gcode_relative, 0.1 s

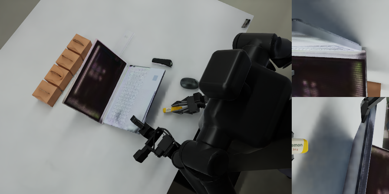R 166 -9 43, 74 53 -41, 58 -81 0, 24. L 294 159 132, 79 -28 -54, 58 8 81, 63. Camera 135 360 1325, 14 -26 -95, -87 -48 0

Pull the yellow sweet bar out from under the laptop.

T1 G91 G1 X-7.8 Y-4.4 Z-1.5 A0.0 B0.0 C0.0 S0.0
T2 G91 G1 X0.0 Y0.0 Z0.0 A0.0 B0.0 C0.0 S62.2
